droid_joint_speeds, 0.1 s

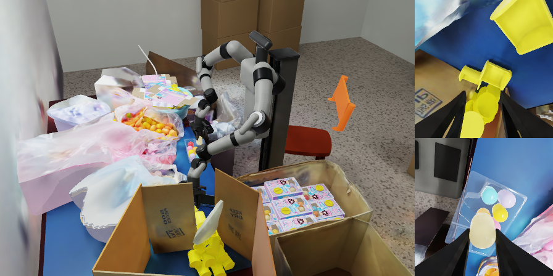R joints -41 48 -80 -135 -31 65 -62, 297 -58 134, 5 7 -100, 97 22 7, 31. L joints -44 48 -64 -81 -30 51 -52, 492 406 102, 19 49 -85, -94 -17 -31, 44. Camera 856 1552 1296, -29 -77 -56, -94 35 0

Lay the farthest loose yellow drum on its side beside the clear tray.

[0.06, -0.18, 0.00, 0.13, 0.02, 0.32, 0.01, 0.72, 0.06, -0.11, 0.12, 0.21, -0.06, -0.15, 0.01, 0.51]
